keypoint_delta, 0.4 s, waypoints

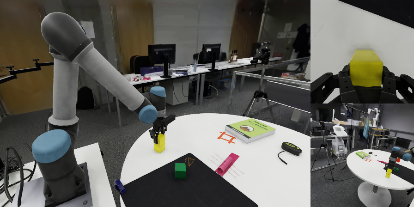R 6 510 727, 0 100 0, -65 0 -76, 48. Camera 590, -1 37 93, 100 3 0

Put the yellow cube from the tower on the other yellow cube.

R499501500525499528476499473
